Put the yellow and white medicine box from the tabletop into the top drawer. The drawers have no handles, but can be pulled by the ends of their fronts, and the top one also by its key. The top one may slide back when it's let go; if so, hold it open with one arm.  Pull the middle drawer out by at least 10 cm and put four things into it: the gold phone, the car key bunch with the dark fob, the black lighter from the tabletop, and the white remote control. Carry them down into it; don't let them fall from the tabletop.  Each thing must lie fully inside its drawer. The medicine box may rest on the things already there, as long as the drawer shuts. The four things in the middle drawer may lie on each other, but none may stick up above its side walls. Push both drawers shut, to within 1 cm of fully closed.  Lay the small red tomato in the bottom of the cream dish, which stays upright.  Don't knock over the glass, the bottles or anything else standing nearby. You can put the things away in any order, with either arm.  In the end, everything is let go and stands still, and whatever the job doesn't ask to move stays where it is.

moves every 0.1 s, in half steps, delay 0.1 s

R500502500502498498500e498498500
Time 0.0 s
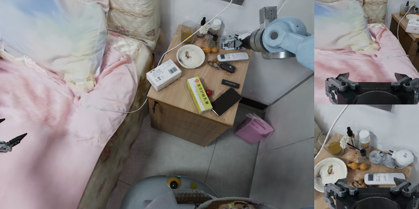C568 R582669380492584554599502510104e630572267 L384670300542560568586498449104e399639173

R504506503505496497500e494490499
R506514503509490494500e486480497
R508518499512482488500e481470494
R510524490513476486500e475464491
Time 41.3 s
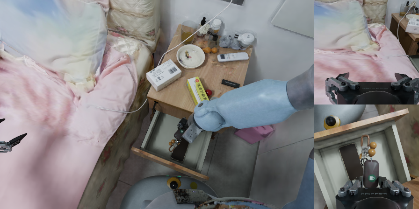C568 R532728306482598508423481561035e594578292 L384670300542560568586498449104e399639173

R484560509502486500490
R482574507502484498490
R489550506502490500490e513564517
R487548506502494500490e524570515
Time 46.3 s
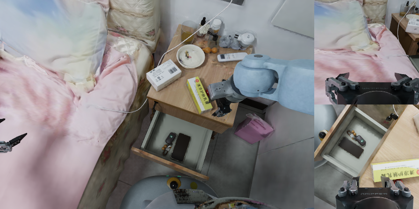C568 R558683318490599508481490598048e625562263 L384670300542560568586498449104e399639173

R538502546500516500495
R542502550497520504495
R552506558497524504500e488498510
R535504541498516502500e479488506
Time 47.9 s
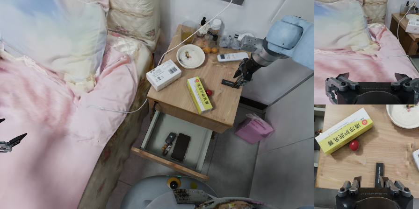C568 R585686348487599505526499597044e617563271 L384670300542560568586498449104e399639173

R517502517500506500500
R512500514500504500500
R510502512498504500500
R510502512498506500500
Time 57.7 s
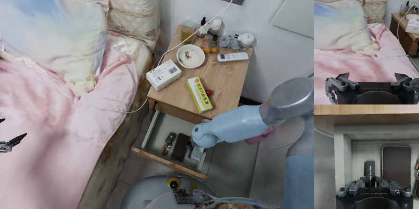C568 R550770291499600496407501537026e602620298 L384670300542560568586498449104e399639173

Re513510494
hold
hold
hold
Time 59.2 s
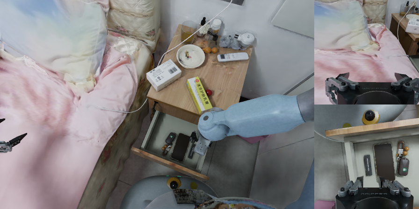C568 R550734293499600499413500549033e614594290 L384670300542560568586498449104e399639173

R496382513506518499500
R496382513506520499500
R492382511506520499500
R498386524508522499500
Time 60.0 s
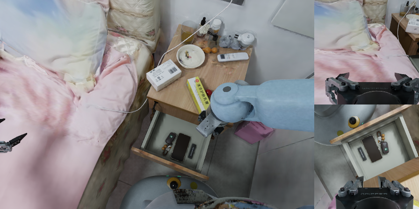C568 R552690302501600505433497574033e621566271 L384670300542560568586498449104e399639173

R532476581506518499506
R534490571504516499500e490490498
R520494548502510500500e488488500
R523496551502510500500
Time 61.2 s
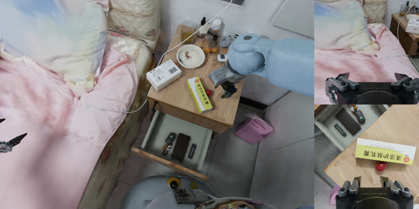C568 R568685337505599510455493589044e618566272 L384670300542560568586498449104e399639173

R528500558502512498500
R536500572504514499500
R522498549504510501500
R524500547502510500506
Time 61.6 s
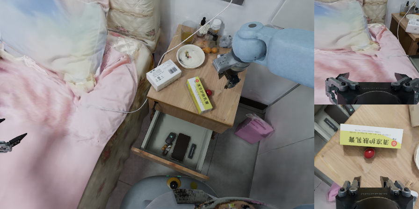C568 R573685347506599512462491592044e617568275 L384670300542560568586498449104e399639173

R526500558502512500506
R534500571504514499500e473510526
R524498549502510498500e477504516
R525498551502510498500
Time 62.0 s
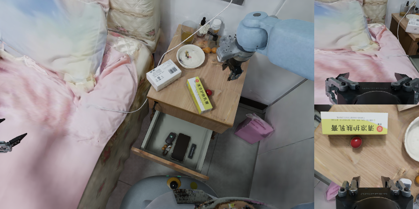C568 R578686358507599512470490595050e614570279 L384670300542560568586498449104e399639173

R528498560502512500500
R534500571504514501500
R524498549504510499500
R524498549502510498506
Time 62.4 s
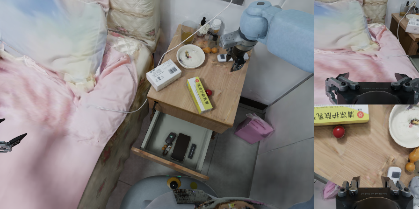C568 R584686368508599513477489597050e610574283 L384670300542560568586498449104e399639173

R525498553502510500506
R528498558504510501500
R524498549504510499500e476518520
R510498532502506498500
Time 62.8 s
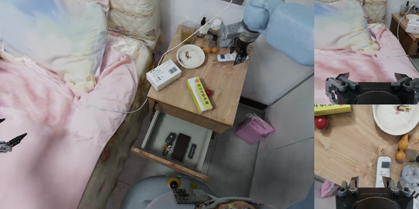C568 R588686377509599514484488598055e607578287 L384670300542560568586498449104e399639173

R510498524
R512498523502504500500
R512498525
R509498520500504500500
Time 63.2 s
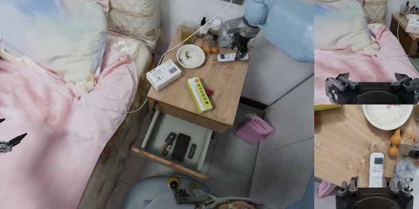C568 R590686382510598515487487598055e604580289 L384670300542560568586498449104e399639173

R507498518
R505500517502504500500
R507500518
R505498515
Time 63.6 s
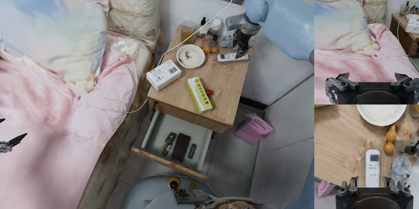C568 R592686385511598515489487598055e603583291 L384670300542560568586498449104e399639173

R502498511
R499498506
hold
hold
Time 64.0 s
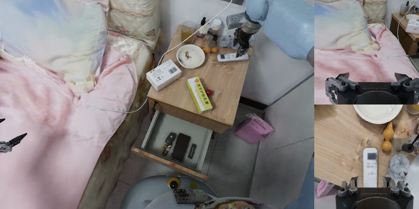C568 R593686387511598515490486598055e602584292 L384670300542560568586498449104e399639173

hold
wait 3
R506524503
R511548508
R511554506
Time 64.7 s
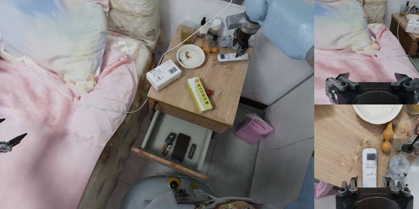C568 R593688387510598515489486598055e602585292 L384670300542560568586498449104e399639173

R511544506500498498500
R507530507
R505528505
R505526507
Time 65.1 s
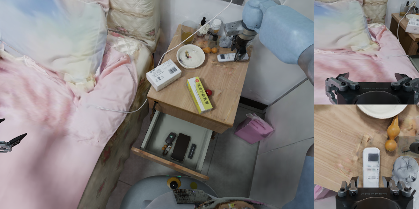C568 R594696388511598515488486598055e602590294 L384670300542560568586498449104e399639173

R505524507
R503514505
R504504503
R504500503502500500460
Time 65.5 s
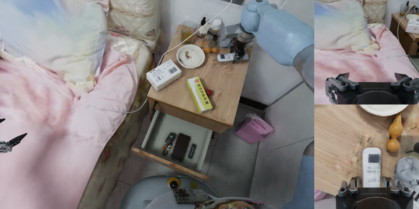C568 R595700389511598515488487598055e601593295 L384670300542560568586498449104e399639173

R502500502500500500460
R502500500500500500460
R502500500500500500461
R502498500500500500461
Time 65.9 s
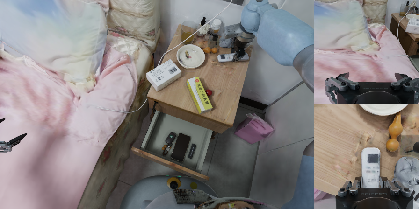C568 R595700389511598515488486598040e601593295 L384670300542560568586498449104e399639173

R502500502500500500461
R500484500
R499468496
R497446495
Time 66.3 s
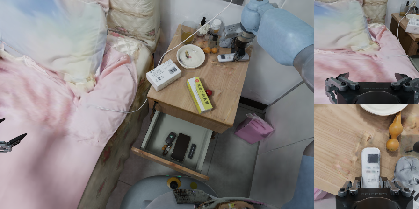C568 R595699389511598514488487598040e601592295 L384670300542560568586498449104e399639173

R499436496
R498434498
R498438498
R500464500
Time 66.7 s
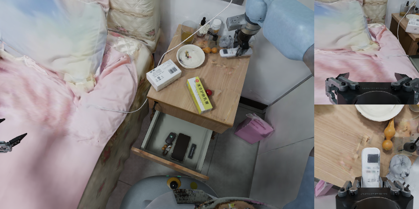C568 R594687388511598514488487598040e602586293 L384670300542560568586498449104e399639173

R500486500
hold
hold
hold
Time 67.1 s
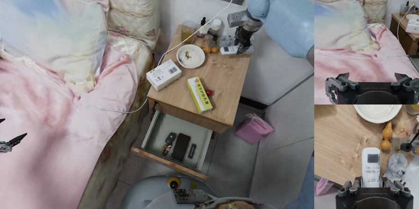C568 R594684387511598515488487598040e602584292 L384670300542560568586498449104e399639173

hold
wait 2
R486498477502490500490 L513506496500504502492
R470496454502482500490 L528514493498508502492
R457498435500476502490 L532518492498510502492e498472489
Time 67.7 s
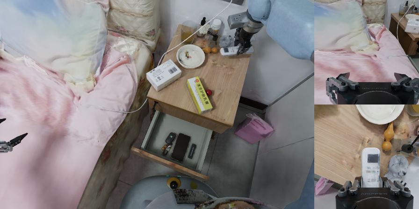C568 R592684385510598516485485598040e604581290 L386670300543560568585498448100e399638173

R453500433500474502490 L530518491497510504500e498464487
R456500431500474502490 L526520489497510504500
R469500456500484500490 L519508495500506502500
R469500456500484500490 L523512494498506502491
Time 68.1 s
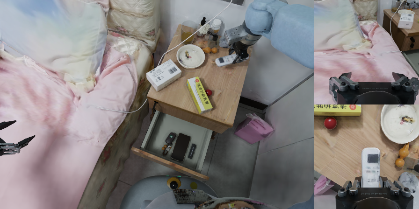C568 R585683373506598518470485594040e610573283 L391673298546561564582499442095e399634171

R467498447500478500490 L532516492498510502491e497474493
R459498434500474502490 L539522489497512504494e497470493
R471500458500484502490 L524516492495508503500
R469500456500484502490e499474482 L526514493498508502492
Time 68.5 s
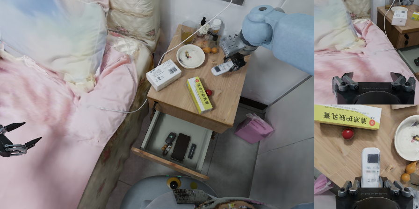C568 R579683364503598519458484589040e613568278 L396676297549563561578500438087e399631170

R463498448502480500490e500470476 L530518491498510502492
R457498433500476500490 L539522489497512504494
R473500457498484502490 L526514493498508502500e496476497
R473498458500484502490 L526514493498508502491e496472499
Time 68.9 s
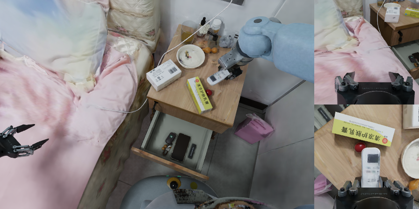C568 R572682354500598519447484583040e614564273 L402679296551564557574500433080e399630170

R467498449502480500490 L530518489497510504491
R455498433500474502490 L538518491497512504493
R469500456500482502490 L526514493498508502500
R471498458502484500490e495480483 L526514493500508502492
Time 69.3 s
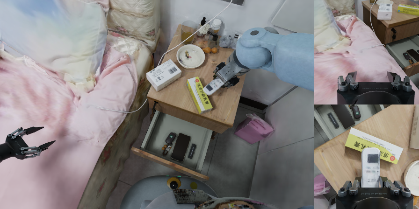C568 R566682345497598519436483575040e616561269 L407682294554566553570501428071e398626170

R465496449502480500490e493476480 L532518492499510504492
R457498433500474500490 L539522489497512504494e493478505
R473500457500484502490 L524514492498508502500e493476505
R471500456500484502490 L526514493498508502491
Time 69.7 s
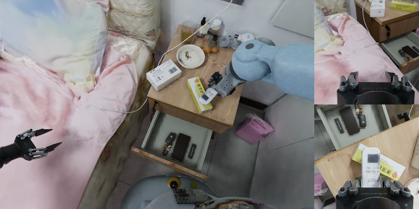C568 R560681335494598520427482566040e616557266 L413685292556567549565502424064e398625170

R467496449502480502490 L532514494497510504492
R455496433500474502490 L541520489497514504494
R471498458500484500490e492486488 L526514493498510502500
R471500458500484500490e490484490 L524514492498508502491
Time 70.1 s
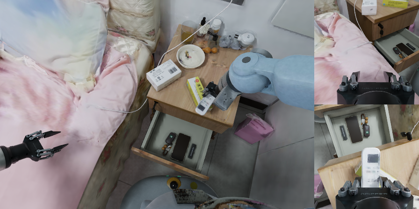C568 R553681326490598519420481556040e617555263 L419687291558569545560502420057e397623171

R467498447500480500490 L530518491497510504491
R459498434500474502490 L541520489497512504494
R471498458502484502490 L528512493500508502500
R471504458500484502490 L526514493500508502492e495484507
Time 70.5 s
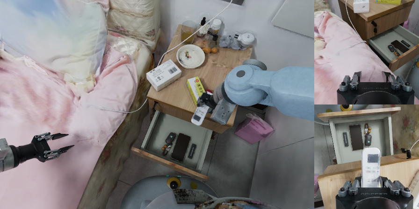C568 R547680316487597518413480545040e616553261 L424690290559570540555502416049e396622173

R462506450502480500490 L530518491497510504492e492484511
R455508437500476502490e478484498 L541520487495514503494
R471506458500484500490 L526512493498508502500
R475522469500490500490 L526514493498508502491
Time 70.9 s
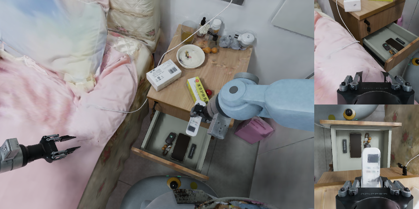C568 R540681307484597517408479534040e613552261 L430693288560572535549502413041e395620174

R463540469502488502490 L530518491499510504491
R455552457500486502490 L541522489497514504493
R462560473500492500490 L541520487497514504490
R467566490 L541520487497512504491
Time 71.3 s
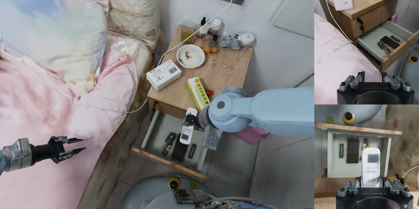C568 R533689302482597517406477527040e608553266 L435697287560574530543502410032e393619177

R470572497500500502490 L541520487498512502494
R482544501 L526514491498508502500
R486546501498502500490 L524514492498508502492
R480558511500504500490e484558554 L530516491497510504492
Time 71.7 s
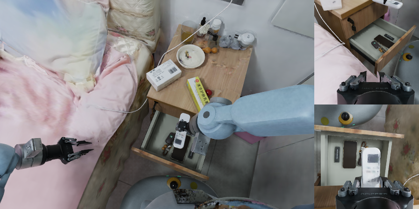C568 R528700301481597517407477527040e601560277 L441700285561575526537502407024e392619179

R474572507500504500490e485574562 L539520489497514504494
R484546501 L526512491500508502500
R481546503500502502490 L524514490498506502493
R475558512 L530518489498508502493
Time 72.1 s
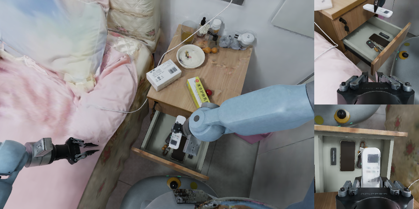C568 R525711302482597518407477529040e598570286 L447702284561576521531501405017e390618183

R476574508500504502490e485582548 L539522487498510502495
R487546506e507566530 L524514490498508502500
R485546503498504502490 L524516490498506502500
R476556510500504500490 L528520491500508502500
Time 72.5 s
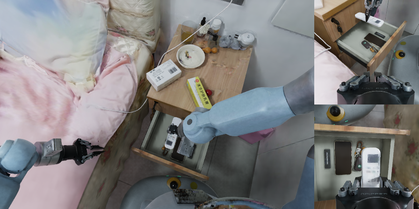C568 R521721304481596519408476531040e595582293 L452705282561577517526501403012e389618186

R474572509502504500490 L537522484498510502500
R483546505e502564521 L524514490498506502500
R487548506500504500490e509570516 L524516490498504502495
R478558510500506502490 L528522489500504502495
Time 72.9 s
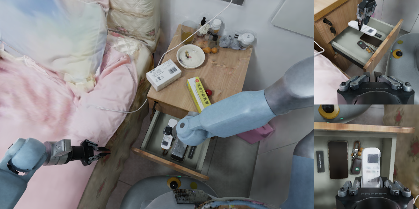C568 R518732305481596521409475533040e592593298 L457709281561578514522501402011e387617190

R474572507 L535526484498506500500
R483546505 L523516488
R486548508e503562507 L522518490498502502496
R479560513500502502490e503578507 L528522491
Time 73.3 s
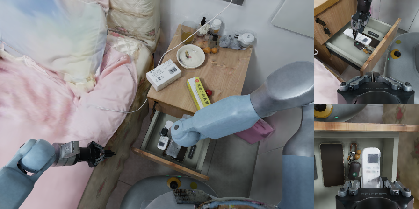C568 R514743307481596521409475534040e589605300 L462713279561579512520500402002e386617194

R479574506 L535526484498504500500
R484546507 L521518487
R483544505 L523520488
R482550507e498564498 L528526489
